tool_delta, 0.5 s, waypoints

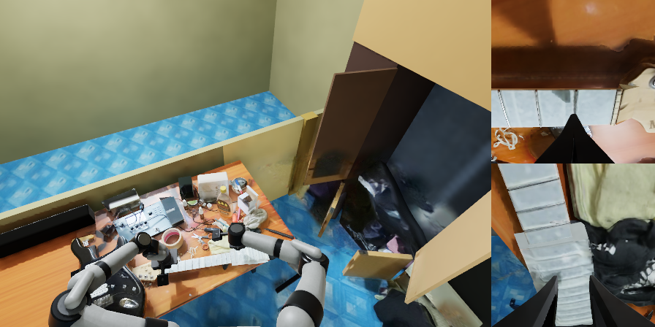R -25 1092 505, 0 100 -4, 2 4 100, 27. L -323 1116 424, -1 100 1, -99 0 -17, 0. Camera 1179, 1 73 68, 100 -1 0

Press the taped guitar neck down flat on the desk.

R535485504501500495502 L498500510500500500500
